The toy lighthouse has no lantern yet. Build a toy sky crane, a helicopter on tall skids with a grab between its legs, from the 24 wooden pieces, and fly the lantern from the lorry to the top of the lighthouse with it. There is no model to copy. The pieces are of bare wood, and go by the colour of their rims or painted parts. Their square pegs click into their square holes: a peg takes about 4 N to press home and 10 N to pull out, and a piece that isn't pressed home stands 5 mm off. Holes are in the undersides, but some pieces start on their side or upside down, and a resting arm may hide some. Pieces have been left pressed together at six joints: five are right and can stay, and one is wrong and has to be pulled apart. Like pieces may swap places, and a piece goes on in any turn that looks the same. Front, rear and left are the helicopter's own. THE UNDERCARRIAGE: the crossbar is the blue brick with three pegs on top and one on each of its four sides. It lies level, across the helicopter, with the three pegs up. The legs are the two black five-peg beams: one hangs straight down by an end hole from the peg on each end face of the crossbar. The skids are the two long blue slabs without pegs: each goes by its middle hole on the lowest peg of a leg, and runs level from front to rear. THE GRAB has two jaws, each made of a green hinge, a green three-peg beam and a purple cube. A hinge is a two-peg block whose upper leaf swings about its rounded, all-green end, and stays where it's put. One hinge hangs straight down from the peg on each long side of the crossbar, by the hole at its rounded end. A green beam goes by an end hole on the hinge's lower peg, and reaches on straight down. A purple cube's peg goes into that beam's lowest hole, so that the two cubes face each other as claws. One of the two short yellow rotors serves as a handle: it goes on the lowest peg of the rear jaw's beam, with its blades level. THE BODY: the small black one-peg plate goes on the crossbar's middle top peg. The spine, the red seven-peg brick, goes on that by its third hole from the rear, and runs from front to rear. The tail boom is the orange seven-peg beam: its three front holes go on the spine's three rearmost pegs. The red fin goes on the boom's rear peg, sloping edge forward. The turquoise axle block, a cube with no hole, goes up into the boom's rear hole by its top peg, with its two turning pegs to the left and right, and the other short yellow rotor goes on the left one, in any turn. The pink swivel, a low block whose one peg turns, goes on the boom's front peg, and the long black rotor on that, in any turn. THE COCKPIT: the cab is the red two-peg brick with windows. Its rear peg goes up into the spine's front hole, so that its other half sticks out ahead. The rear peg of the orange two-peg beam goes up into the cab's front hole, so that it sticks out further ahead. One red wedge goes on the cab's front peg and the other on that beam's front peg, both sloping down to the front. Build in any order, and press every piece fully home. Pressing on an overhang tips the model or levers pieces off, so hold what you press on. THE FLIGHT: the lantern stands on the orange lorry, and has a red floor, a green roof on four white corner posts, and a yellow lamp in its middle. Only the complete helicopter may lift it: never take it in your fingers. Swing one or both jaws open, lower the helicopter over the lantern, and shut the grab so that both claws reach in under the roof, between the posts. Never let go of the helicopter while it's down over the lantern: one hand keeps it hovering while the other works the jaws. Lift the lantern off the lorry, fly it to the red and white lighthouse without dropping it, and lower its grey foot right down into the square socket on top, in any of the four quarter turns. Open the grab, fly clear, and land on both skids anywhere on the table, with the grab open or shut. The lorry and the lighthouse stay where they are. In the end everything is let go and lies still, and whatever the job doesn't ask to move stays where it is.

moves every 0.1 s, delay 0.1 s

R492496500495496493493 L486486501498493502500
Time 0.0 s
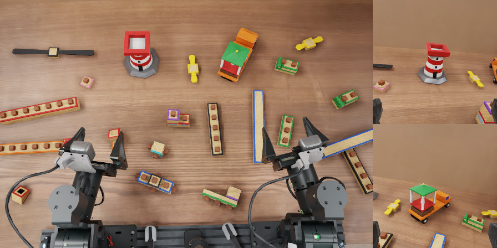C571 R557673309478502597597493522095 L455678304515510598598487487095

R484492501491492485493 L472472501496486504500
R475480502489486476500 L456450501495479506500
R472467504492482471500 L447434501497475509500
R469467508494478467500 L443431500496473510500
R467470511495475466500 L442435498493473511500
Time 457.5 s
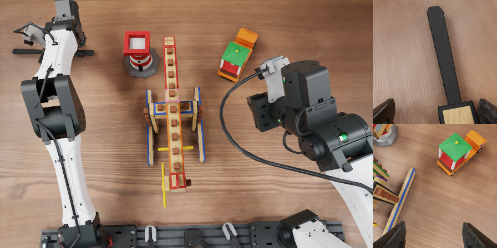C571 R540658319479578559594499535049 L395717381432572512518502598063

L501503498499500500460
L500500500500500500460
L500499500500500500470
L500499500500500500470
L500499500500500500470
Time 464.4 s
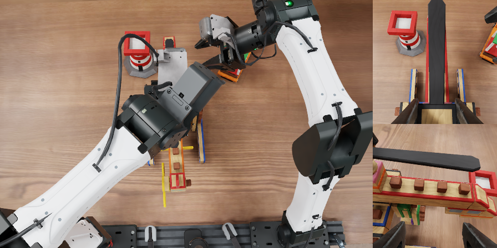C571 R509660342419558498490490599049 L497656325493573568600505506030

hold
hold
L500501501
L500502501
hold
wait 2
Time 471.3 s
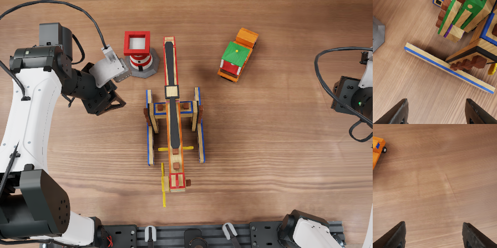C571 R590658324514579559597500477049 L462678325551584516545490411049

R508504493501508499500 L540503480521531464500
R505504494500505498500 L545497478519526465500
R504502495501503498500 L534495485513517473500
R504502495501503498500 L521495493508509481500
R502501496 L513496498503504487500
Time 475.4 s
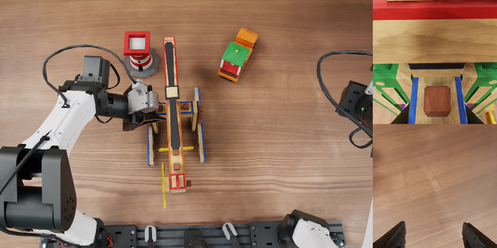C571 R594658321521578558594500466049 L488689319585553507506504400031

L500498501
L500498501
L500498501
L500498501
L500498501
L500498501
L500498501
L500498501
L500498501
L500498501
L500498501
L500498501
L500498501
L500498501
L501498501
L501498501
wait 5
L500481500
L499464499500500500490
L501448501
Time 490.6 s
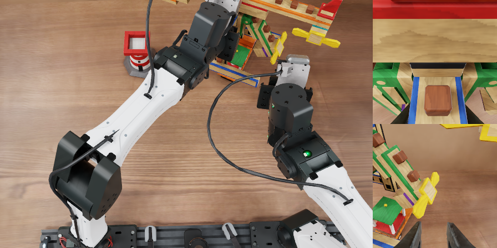C571 R556659336520536591598488483013 L529659363541553574589493456031

R508544512492476470495 L504513501
R508551515491469464500 L503518500501500500490
R505554511492465459500 L503520499
R502552506494462457500 L502521498
R500546499497462457500 L500521499
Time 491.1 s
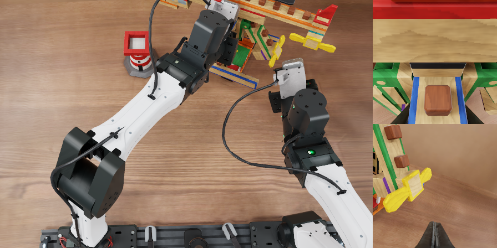C571 R565671342513531594589455503000 L529665364541552575589493456031

R500543493500463456500 L499520501500499500490
R498538487503464457500 L499518502499499499490
R496536482504466458500 L498518502498499498490
R493531479505469461500 L497515502498499496490
R491526477506472465500 L496513502497499494490
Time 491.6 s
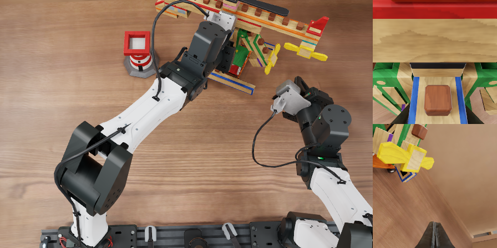C571 R572682341496522597550416522000 L529674364541552575590493456031

R488521482504478476500 L498510501497500494490
R486517486500484486500 L501507500497500493490
R486513490499489493500 L504505498497501494490
R490512491498493497500 L506504497497501495490
R493512491498495499500 L508502496498502495490
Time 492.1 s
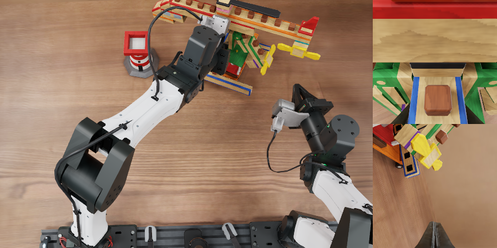C571 R572685338484519597524405522000 L527678365541552575590489458031

R493512492497495500500 L509502495499502496490
R495508494498496500500 L510501495499502497490
R497504497 L510501494498501497490
R499504498 L509500495498501497490
R500503499 L508499496499501497490
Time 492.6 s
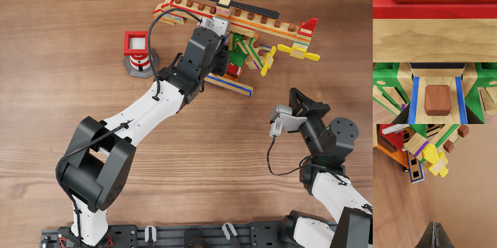C571 R570687336479520596521405525000 L527679365542552574590488458031

R501502499 L507498496499501497490
R501502500 L507499496499501497490
L507499496499501497490
L507499496499501497490
L507499496
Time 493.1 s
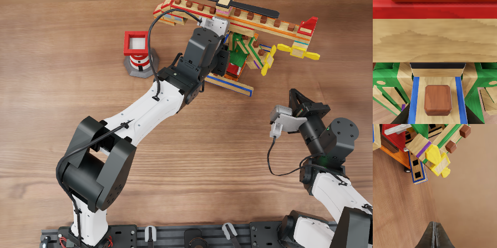C571 R570687335479521596522406525000 L527679365542552574590487458031

L506499497
L504499497
L502499499
hold
hold
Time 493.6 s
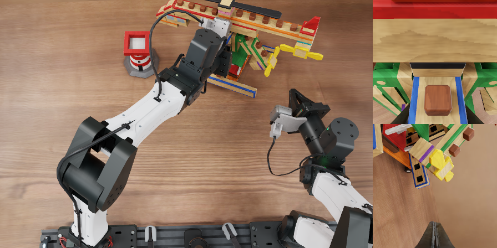C571 R570688335479521596522406525000 L529679364544551574589484457031

hold
L502500498
L505500495501501499490
L506500495
L506500495501500501490
L505499496501500502490
L504498497502499503490
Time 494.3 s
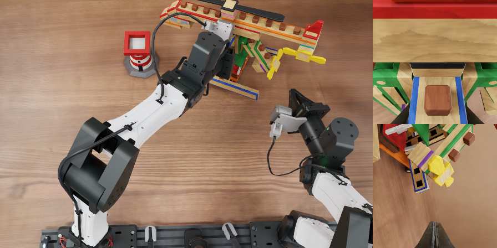C571 R570688335479521596522406525000 L531679363546551573588484456031

L503499498503498505490
L503499499504498507490
L503499499504498508490
L503499500505498509490
L503499501505498510490
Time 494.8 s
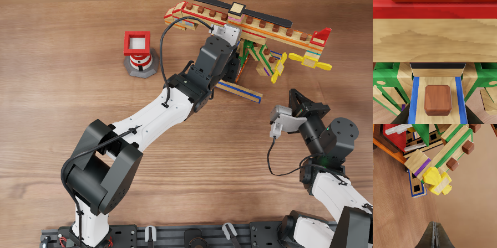C571 R570688335479521596522406525000 L534680360544551574589488455031

L503499502505498510490
L502498503505498509490
L502498504504498509490
L501497505503498508490
L500497505503498507490
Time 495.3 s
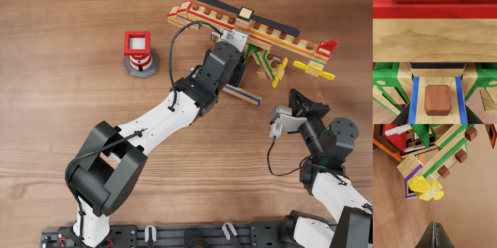C571 R570688335479521596522406525000 L537681359541551576589497454031

L499497505503498505490
L498497506502497504490
L498497506502497503490
L498496506502497503490
L498497506502497503490
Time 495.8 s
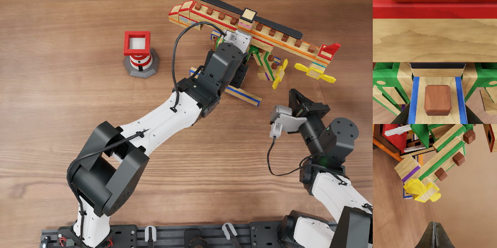C571 R570688335479521595522406525000 L537681359539551576589500454031

L497496506502498503490
L497496505502498502490
L498496503
L499496502
L500496502
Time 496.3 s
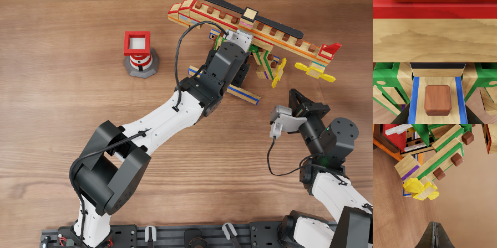C571 R570688335479521595522406525000 L537681359537552578590503456031

L500496501
L501496501
L501497500
L501497500
L501497500
L501497500
L501497500
L501497500
L501497500
L501497500
L500497500
L500498500
L501498500
L501498500
L501498500
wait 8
R497503510501501500500
R494506520
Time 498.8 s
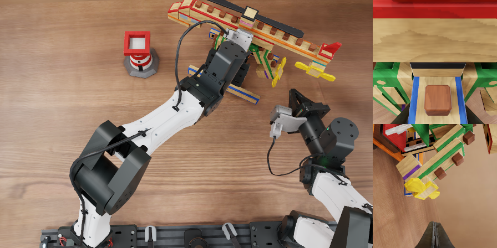C571 R570688336479521596522406525000 L537681360536551578590504456031

R493507527
R494500530
R496495527503502499500
R497494522503502499500
R498493516503502499500
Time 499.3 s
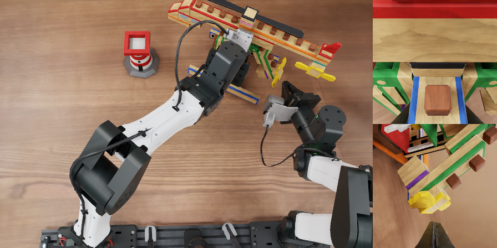C571 R568693344480523595522407528000 L537681360536551578590504456031

R499492512504501499500
R499491509504501500500
R498491507503500500500
R498491506503500500500
R498490506503499499500
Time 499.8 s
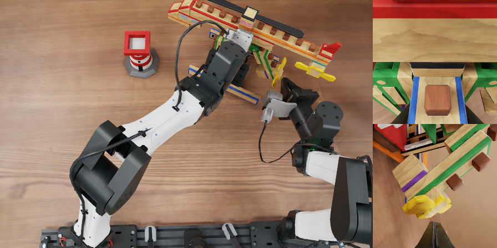C571 R568693347481523595523406527000 L537681360536551578590504456031

R497491505503499499500
R498493504
R498496502
R500497501
R500497501
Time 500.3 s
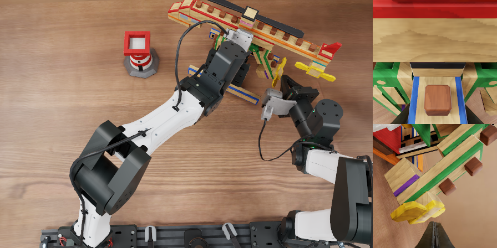C571 R567692348481521596522406526000 L537681360536551578590504456031

R500498501
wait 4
R499500500
R498500501
R496502502
R495503503
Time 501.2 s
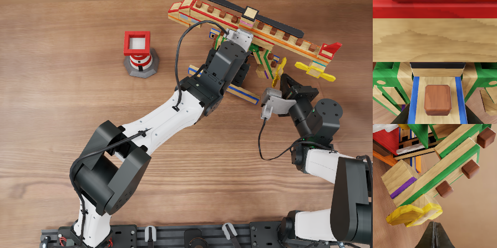C571 R567691348480520596522405524000 L537681360536551578590504456031

R494510504
R494515504
R493518504
R492519504498502501500
R491518505498502501500
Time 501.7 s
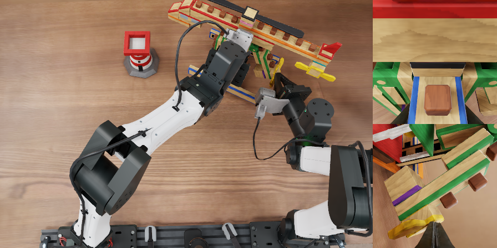C571 R563694350480519596520405523000 L537681360536551578590504456031

R491518505497502502500
R491516506497502502500
R490515506498502502500
R490514507498502502500
R489513507498502502500
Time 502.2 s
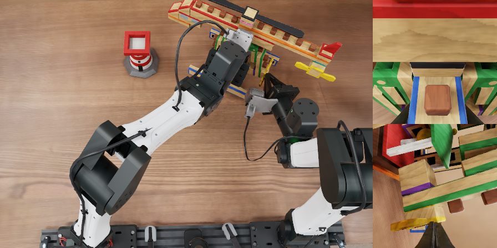C571 R558699353479519596520405523000 L537681360536551578590504456031

R493510505498502502500
R497507503498503502500
R501505501498502502500
R501505501498502502500
R501505501
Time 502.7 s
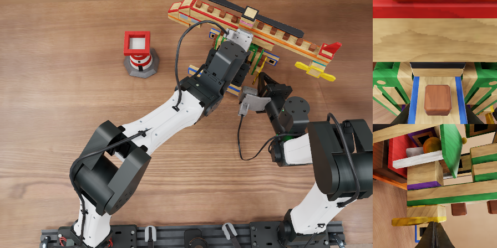C571 R555700354480519596520405523000 L537680360536551578590504456031

R501505500
R501505500
R501505500
R501504500
R501502500
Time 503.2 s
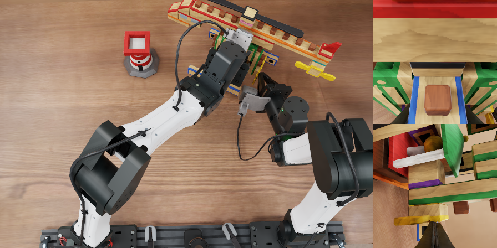C571 R555701354481520596522405524000 L537680360536551578590504456031

hold
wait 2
R506500492 L499501500
R512498484500501500500 L499501501
R514497477
R515494471500499499500
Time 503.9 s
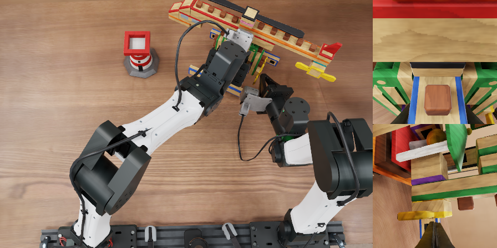C571 R557703353483522596523406525000 L537680360537551577589503455031

R511488467 L499499501
R508487463502497499500 L499496501
R503492471501497499500 L499492501
R501495482501498499500 L499489501
R499500490 L499484500
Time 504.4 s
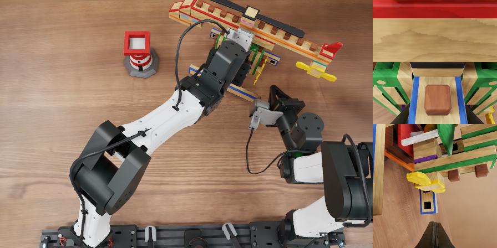C571 R561699343483520596523406524000 L538680360537551577589503455031

R500501491 L498480500
R500501491 L498468500
R500501491 L498455500
R500499494 L498444500503499498490
R501497497 L498435500505499497490
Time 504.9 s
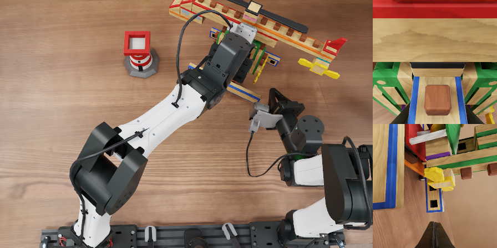C571 R561700341482521596523406525000 L538676360536556575589504455031

R501498498 L497430500505499497490
L497427499506499496490
L496426498506499496490
L496428498506499496490
L495432497505499497490
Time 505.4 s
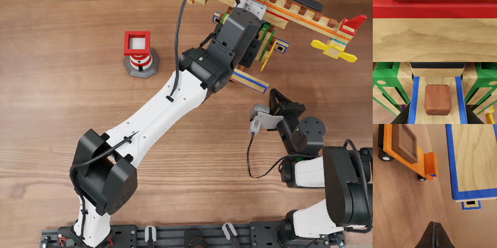C571 R561699341482521596522406524000 L539657360536555575589504455031

L496437498505499497490
L497459500503499498490
L499485503
L500510503498499503490
L501523503496499505490
